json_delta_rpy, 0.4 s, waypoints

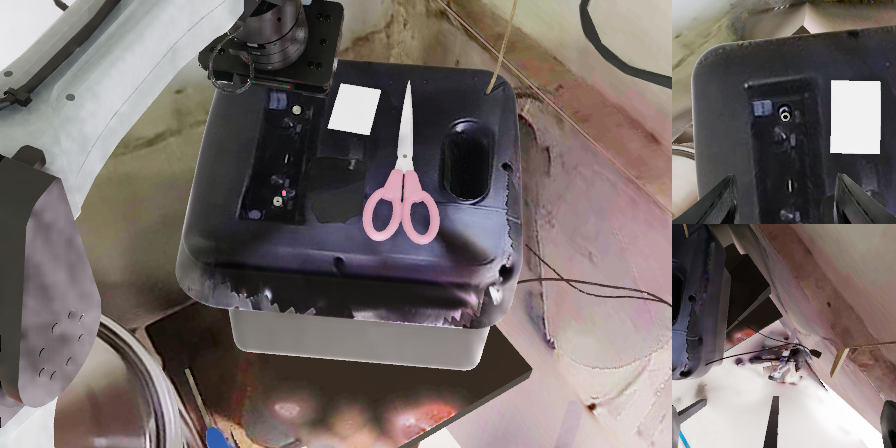R 270 -272 392, 50 0 -87, -1 -100 -1, 98. L 428 46 274, 44 -8 -89, -20 -98 -1, 49. Camera -117 17 822, 58 -2 -82, -2 -100 1

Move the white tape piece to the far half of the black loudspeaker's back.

{"right": {"position": {"x": 0.1, "y": 0.0, "z": 0.1}}, "left": {"position": {"x": -9.1, "y": 12.5, "z": 22.9}, "rotation": {"roll": -1.0, "pitch": -1.8, "yaw": -0.5}, "grip": 0.49}}
